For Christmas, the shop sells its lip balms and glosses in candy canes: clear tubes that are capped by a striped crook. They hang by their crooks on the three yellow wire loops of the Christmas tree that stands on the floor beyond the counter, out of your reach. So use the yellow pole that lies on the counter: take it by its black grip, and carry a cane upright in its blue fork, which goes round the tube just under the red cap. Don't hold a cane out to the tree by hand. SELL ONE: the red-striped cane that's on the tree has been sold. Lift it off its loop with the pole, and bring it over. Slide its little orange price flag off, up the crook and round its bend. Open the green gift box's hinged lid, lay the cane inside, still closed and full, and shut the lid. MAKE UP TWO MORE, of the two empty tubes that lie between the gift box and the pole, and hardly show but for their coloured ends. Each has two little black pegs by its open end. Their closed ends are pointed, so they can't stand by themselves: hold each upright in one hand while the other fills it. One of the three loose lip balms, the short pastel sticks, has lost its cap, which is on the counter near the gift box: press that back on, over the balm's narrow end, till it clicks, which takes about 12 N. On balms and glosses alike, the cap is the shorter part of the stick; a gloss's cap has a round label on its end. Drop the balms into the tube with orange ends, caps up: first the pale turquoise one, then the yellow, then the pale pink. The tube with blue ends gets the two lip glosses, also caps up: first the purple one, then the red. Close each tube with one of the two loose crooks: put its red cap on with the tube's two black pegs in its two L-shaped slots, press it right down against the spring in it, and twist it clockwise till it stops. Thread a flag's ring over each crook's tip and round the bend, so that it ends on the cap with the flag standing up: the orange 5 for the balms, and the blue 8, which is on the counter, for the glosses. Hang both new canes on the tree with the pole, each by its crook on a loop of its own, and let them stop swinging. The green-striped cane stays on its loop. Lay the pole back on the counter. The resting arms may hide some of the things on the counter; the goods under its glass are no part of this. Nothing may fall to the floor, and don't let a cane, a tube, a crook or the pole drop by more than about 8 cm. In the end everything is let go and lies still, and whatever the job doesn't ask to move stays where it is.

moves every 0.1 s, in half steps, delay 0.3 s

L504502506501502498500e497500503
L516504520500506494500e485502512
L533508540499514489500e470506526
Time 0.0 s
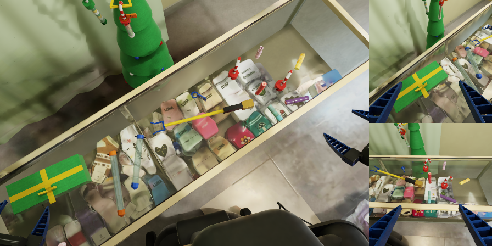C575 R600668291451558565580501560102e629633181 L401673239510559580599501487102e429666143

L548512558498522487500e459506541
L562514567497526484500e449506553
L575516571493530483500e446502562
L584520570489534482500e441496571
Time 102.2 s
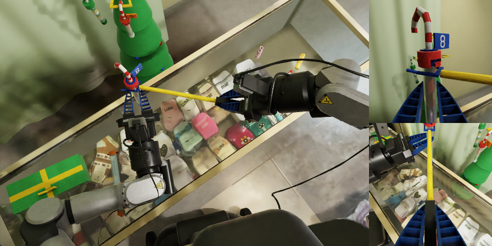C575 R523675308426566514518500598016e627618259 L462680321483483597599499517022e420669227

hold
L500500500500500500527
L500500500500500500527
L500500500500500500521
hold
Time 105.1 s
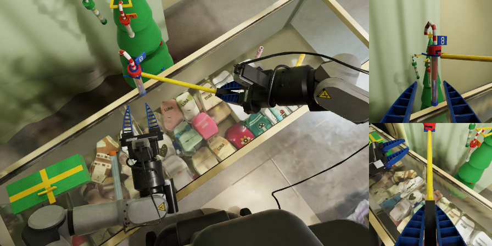C575 R523675316426565519525500597016e626620261 L464682308484483597599499517047e419672222

R505506529500508500490
R505506529500508500490
R503504522
R504506520500504500490
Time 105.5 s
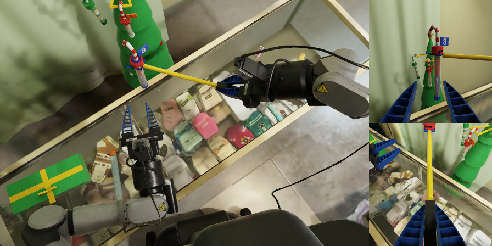C575 R524676321427565522529501596016e625621262 L464682308484483597599499517047e419672222

R504508525501506498490
R506508527501506498490
R504504527500506500490
R505506523498506499490
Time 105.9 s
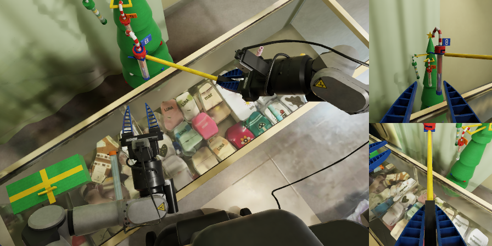C575 R525677326429565525533500594016e623623264 L464682308484483597599499517047e419672222

R505506523498506499490
R506506527501506498490
R506508527501506498490
R506508527500506500490
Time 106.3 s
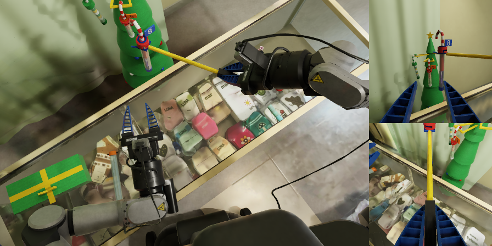C575 R525677331429565528537501593016e622624266 L464682308484483597599499517047e419672222

R505506523500506500490
R505506523501506498490
R504504527500506500490
R505506529500506500490
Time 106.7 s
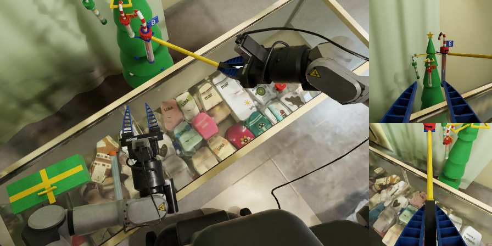C575 R526678337431565531542500591016e620625267 L464682308484483597599499517047e419672222

R506506527499506497490
R505506523499506497490
R505506523500506500490
R504508525500506500490
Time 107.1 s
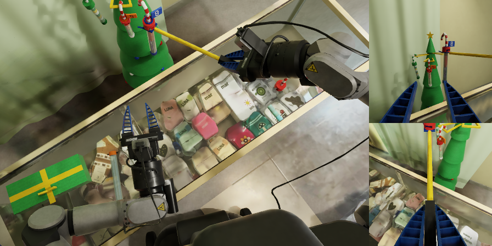C575 R527679343433565534546501589016e618626269 L464682308484483597599499517047e419672222

R505508529500506500490
R505508529500506500490
R504508518
R504510518501504498490
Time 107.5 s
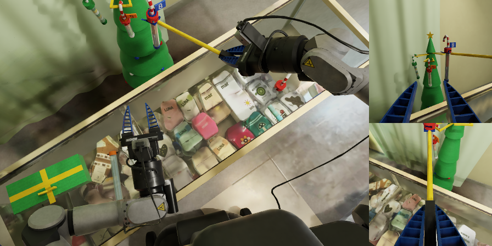C575 R528680348434565537550501587016e616628271 L464682308484483597599499517047e419672222

R505514523501506498490
R504516525501508498490
R503514524500506500490
R503516522500504500490
